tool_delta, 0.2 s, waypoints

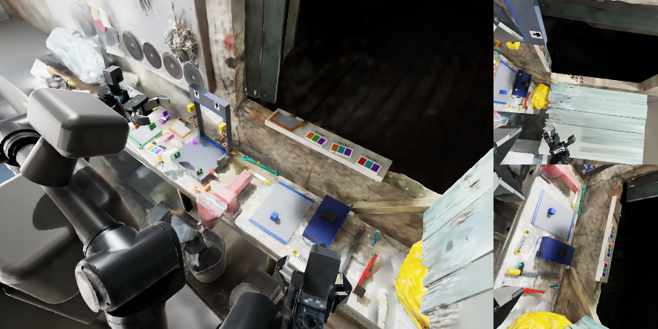R 146 590 200, 30 57 77, 94 -4 -34, 107. L -256 531 649, 94 -12 -33, -35 -12 -93, 107. Camera 824, 0 77 64, 100 0 0

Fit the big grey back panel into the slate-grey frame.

L516533552478500503500
